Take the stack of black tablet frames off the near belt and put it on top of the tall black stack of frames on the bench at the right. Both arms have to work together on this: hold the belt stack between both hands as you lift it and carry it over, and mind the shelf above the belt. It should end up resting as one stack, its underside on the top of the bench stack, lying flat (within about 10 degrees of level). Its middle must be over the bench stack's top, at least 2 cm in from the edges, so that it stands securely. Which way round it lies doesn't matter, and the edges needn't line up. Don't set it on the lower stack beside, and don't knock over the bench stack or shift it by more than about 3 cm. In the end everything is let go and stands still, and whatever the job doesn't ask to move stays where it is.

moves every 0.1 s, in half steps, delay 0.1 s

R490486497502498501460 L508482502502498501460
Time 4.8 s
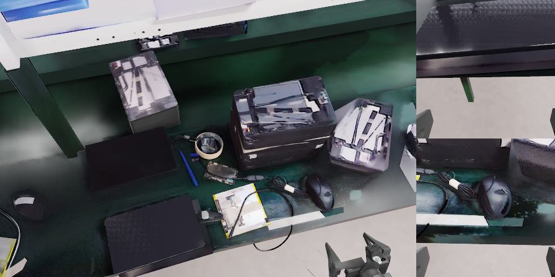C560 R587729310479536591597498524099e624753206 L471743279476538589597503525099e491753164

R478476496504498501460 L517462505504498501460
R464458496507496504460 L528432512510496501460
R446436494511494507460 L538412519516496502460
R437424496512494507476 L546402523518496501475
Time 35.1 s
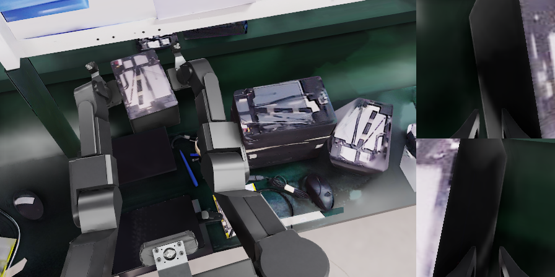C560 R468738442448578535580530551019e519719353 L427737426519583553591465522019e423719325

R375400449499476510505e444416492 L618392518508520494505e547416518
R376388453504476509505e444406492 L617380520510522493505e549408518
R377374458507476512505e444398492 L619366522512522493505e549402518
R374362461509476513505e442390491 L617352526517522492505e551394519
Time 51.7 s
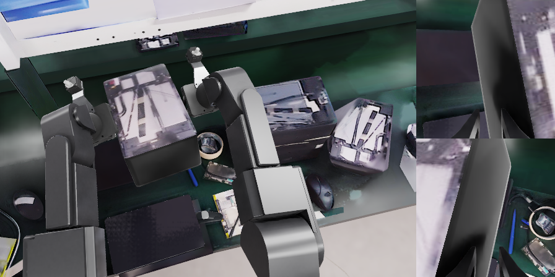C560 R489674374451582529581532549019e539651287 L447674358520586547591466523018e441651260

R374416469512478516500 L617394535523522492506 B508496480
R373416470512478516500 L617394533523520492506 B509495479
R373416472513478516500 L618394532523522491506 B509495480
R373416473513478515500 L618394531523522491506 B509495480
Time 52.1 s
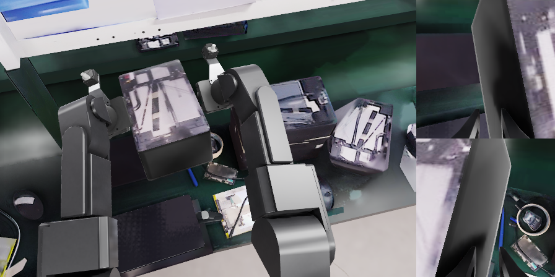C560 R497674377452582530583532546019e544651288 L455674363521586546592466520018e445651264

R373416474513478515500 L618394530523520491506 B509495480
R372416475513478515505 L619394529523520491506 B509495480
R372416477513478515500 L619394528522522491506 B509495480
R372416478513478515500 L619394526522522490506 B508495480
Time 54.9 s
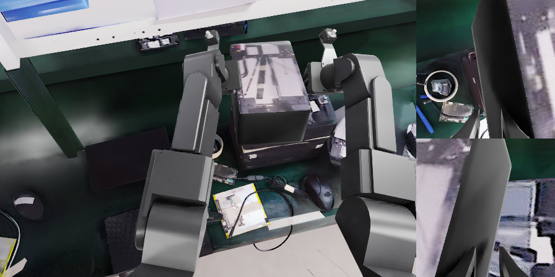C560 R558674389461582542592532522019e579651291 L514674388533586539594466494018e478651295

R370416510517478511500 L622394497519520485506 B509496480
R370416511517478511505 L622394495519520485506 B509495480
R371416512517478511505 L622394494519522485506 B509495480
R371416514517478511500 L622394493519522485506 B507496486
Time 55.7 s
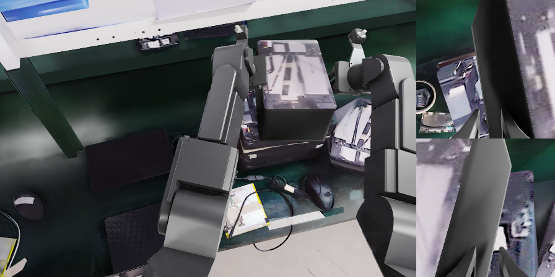C560 R572674390464582545593532516019e588651291 L528674391535586537593466489018e486651301

R371416517517478510505 L622394490518522484506
R371416517517478510505 L622394490518522484506
R373416517517478510505 L622394490518522484506
R373416517517478510505 L624394489518520484506
R373416517517478510505 L624394489518520484506
R375416519517478510500 L624394489518522484506e532458517
R377416519517480510505e464470520 L624394489518522484506e528458519
R375418519517478510505e466470520 L620394490521524492506
R346400523523476514500e456466522 L606396496519518490505
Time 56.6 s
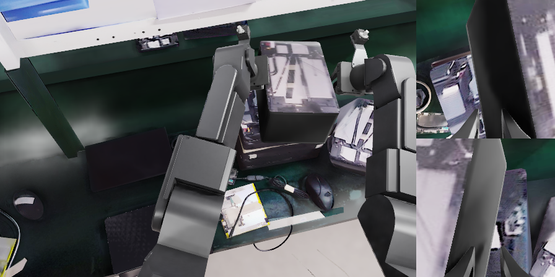C560 R574676389462581544592535514021e589650291 L529676390536587534593466488021e483650302

R357402521520476502500 L617376500525520485500e536460516
R375412517519480506500 L626380491523522486500e536458518
R373412517519478508500 L634378490523526486505e542458518
R383416516517480508500 L637382488523528488500
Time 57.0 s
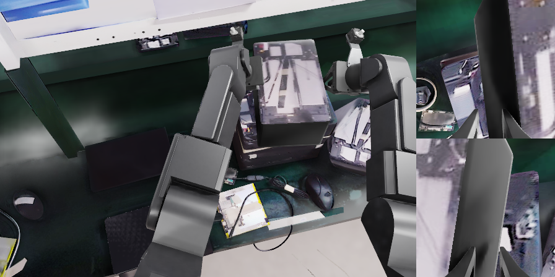C560 R571674390463582544593533517020e590650291 L526676391535586536594466491019e481650302

R383416516517480508500 L634382488521526486505
R500500500500500500500 L500500500500500500505 B500500500
L500500500500500500505
R492494501 L506484499
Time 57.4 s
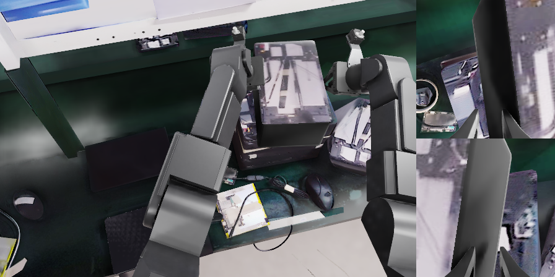C560 R572675390464582544593532516021e590650291 L527676391535586536594467490021e480649303

R482486504 L504482500
R482488504 L504484502
R482488504 L502486502
R484486504 L502486504
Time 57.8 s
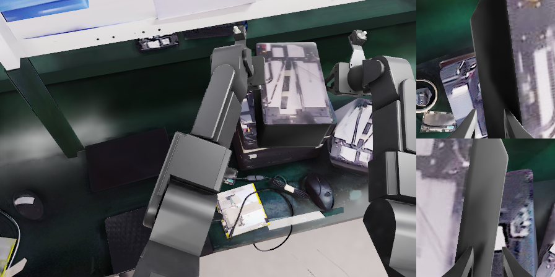C560 R573675390464582545593532516023e591650290 L527675391535586536594467489022e480649303

R484488504 L502486504
R496488502 L490490503
R508488503 L478490502
R530486495 L463486494
R551480489 L446488487
R557478464 L444492466
R563476445502506500500 L454488446e444542468
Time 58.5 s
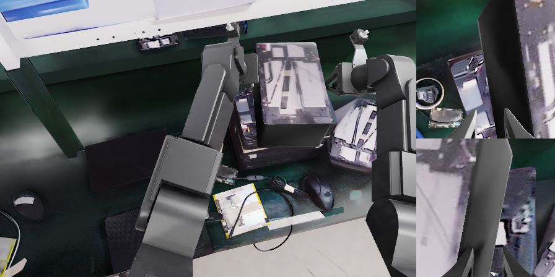C560 R575672386461582542592533520023e592652289 L520672387535587535594467489022e475652301

R553488450504508500500 L473482453e453530475
R543492451504508500500e524546457 L479480456506502503500
R535482450504506500500e528538461 L489484455
R539490452505504491500 L491492455
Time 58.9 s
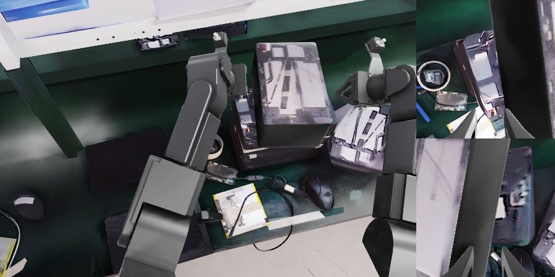C560 R579669376460581543592535519023e593660282 L516669377536586536593465489022e467658296

R528494459504504496500 L488496463e462510486
R523494468 L487494473e457498494
R527496473501504494500 L484494480503500506500
R530500475499504492500 L492498481
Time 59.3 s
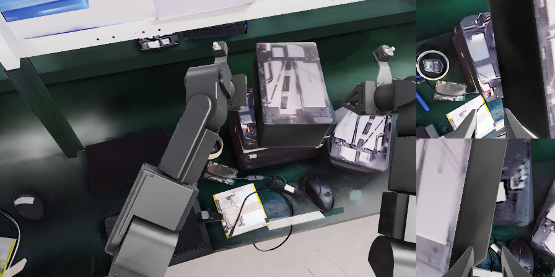C560 R579668371460580544592535519023e597664278 L515668372536586537593466489022e463660294

R522502478499502494500 L496502482
R520504478499502494500 L492504485e462486502
R518504478 L489502487e454478505
R522504478 L479498490503498508500
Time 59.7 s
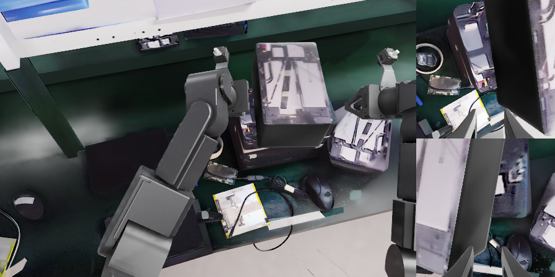C560 R580667368461581544592535519023e603664276 L517669367537586535593465489022e460660293

R520504482 L492484497
R519504488 L498488498e482484506
R517504492e525496489 L494496503e482484506
R518506494e523496490 L486496505
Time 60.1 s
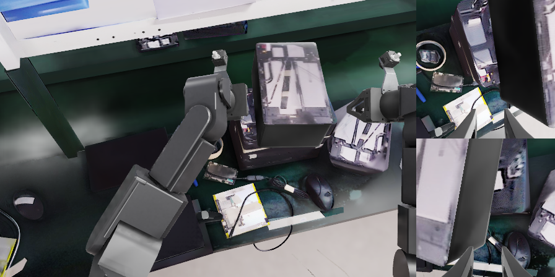C560 R580666366461581544592534519023e606665274 L516668365536586535593465489023e456658293

R523506494499502494500 L491494507
R514502497 L491492507
R506502497 L494494505
R504500498 L494496503
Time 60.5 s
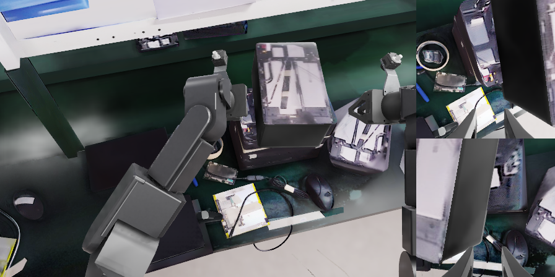C560 R581667365462581544593533518023e608664274 L515668366535586536594466489023e455657294

R504500500 L496500502
L496500500
hold
hold
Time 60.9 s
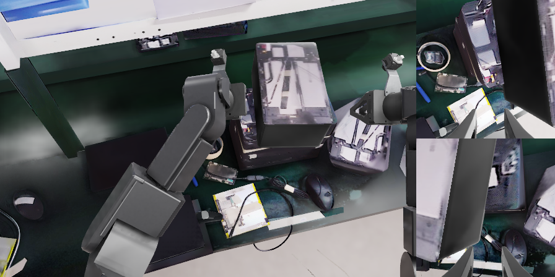C560 R582667365463581544593533518023e609664273 L515668366535586536594467489023e454657294

hold
hold
hold
hold
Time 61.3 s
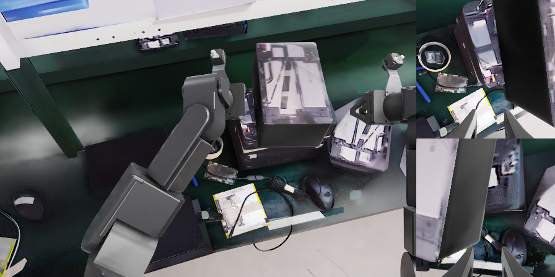C560 R582667365463581544593533518023e609664273 L515668366535586536594467489023e454657294

hold
hold
hold
hold
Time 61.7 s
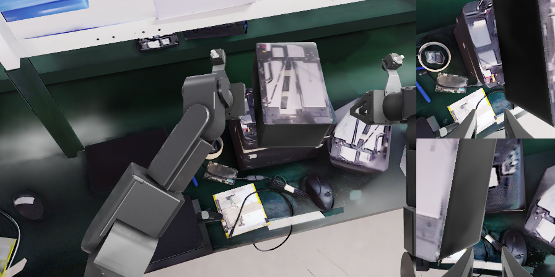C560 R582667365463581544593533518023e609664273 L515668366535586536594467489023e454657294

hold
hold
hold
hold
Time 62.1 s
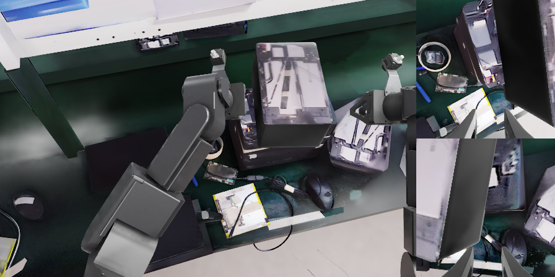C560 R582667365463581544593533518023e609664273 L515668366535586536594467489023e454657294

done
